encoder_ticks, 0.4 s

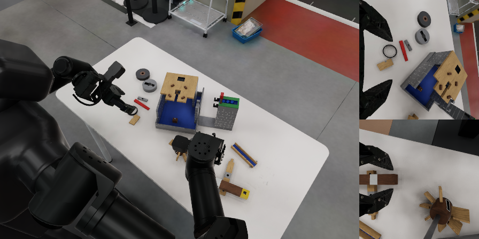R joints -30 -66 53 -117 28 30 77, 358 -321 36, 0 -4 -100, 96 28 -1, 51. L joints -11 32 -20 -128 96 68 73, 396 118 104, 55 -15 -82, -25 -97 0, 95. Camera 17 -490 976, 42 37 -83, 65 -76 -1
1710,1303,2654,716,2365,2388,2929,51,1925,2410,1819,591,3145,2822,2882,95

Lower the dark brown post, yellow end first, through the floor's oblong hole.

1715,1310,2659,730,2371,2378,2918,11,1925,2410,1819,591,3145,2822,2882,95
